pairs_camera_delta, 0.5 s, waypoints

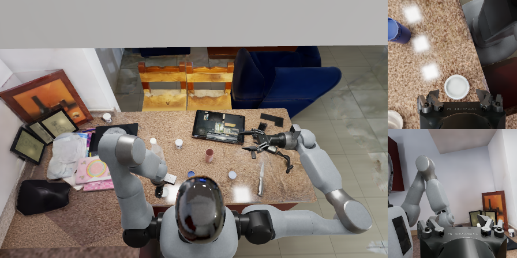R 208 51 972, -99 0 -12, -8 -74 67, 79. L -171 345 1241, 0 54 84, -29 80 -52, 78. Camera 1272, 0 -55 -84

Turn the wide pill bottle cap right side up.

R: rotation rx=+0.0 ry=+0.1 rz=+0.0 grip=+1 | L: position x=-2 y=+16 z=+27 rotation rx=-0.3 ry=-0.1 rz=+0.1 grip=-3
